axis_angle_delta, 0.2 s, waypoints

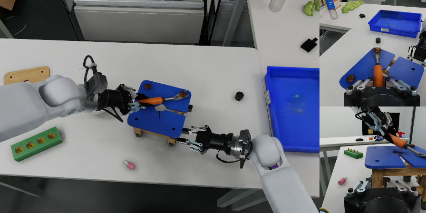R 479 -8 86, 20 95 -24, 98 -21 0, 24. L 554 76 160, 31 -70 -65, -92 -38 -3, 21. Camera 167 14 896, 45 3 -89, 7 -100 0

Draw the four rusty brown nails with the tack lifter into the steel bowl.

right position: -0.2 0.2 -0.1; rotation: -0.25 0.50 0.83 0.4; gripper: 0.0
left position: -0.2 0.4 -1.4; rotation: -0.95 -0.32 0.06 7.9; gripper: 0.0
